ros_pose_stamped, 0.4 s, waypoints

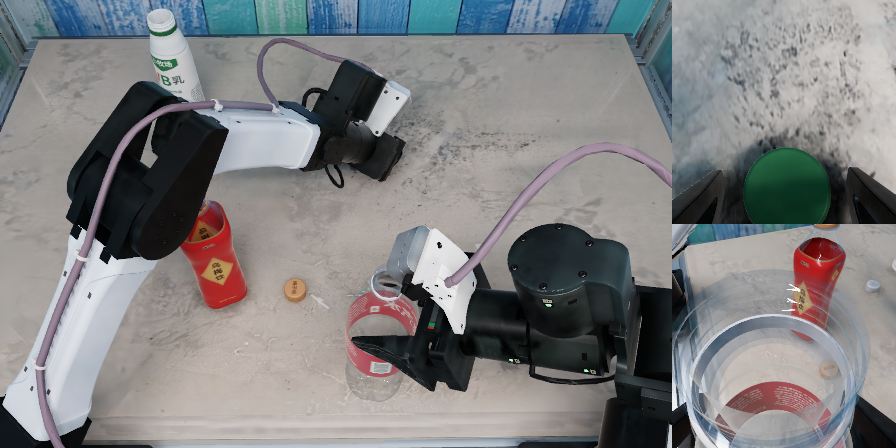R 109 -40 216, 32 84 -44, 93 -36 0, 64. L 481 -71 19, 56 -43 -71, -62 -79 -1, 60. Camera -114 0 700, 55 0 -83, 0 -100 0
right_pose: {position: {x: 0.1087, y: -0.0397, z: 0.2157}, orientation: {x: -0.699, y: -0.480, z: -0.437, w: 0.300}}
right_gripper: {position: 0.0639}
left_pose: {position: {x: 0.4809, y: -0.0715, z: 0.0192}, orientation: {x: 0.874, y: -0.303, z: 0.361, w: 0.121}}
left_gripper: {position: 0.0600}

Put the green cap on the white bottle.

right_pose: {position: {x: 0.1085, y: -0.0396, z: 0.2156}, orientation: {x: -0.699, y: -0.480, z: -0.436, w: 0.300}}
right_gripper: {position: 0.0528}
left_pose: {position: {x: 0.4807, y: -0.0714, z: 0.0189}, orientation: {x: 0.875, y: -0.302, z: 0.356, w: 0.123}}
left_gripper: {position: 0.0284}
